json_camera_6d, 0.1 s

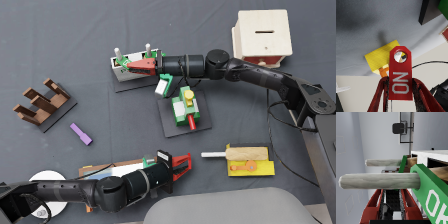R -95 -125 804, -100 4 -2, -1 24 97, 23. L 52 142 808, 77 -20 60, -2 -96 -30, 24. Camera 921, 0 -22 -98
{"right": {"position": [-0.095, -0.125, 0.804], "rotation": [-0.047, -0.969, 0.243, -0.010, 0.244, 0.970], "gripper": 0.023}, "left": {"position": [0.052, 0.142, 0.808], "rotation": [-0.636, -0.216, 0.741, -0.021, -0.955, -0.296], "gripper": 0.024}}

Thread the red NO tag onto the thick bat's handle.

{"right": {"position": [-0.095, -0.125, 0.804], "rotation": [-0.048, -0.969, 0.243, -0.010, 0.244, 0.970], "gripper": 0.023}, "left": {"position": [0.074, 0.136, 0.825], "rotation": [-0.636, -0.219, 0.740, -0.021, -0.954, -0.300], "gripper": 0.000}}
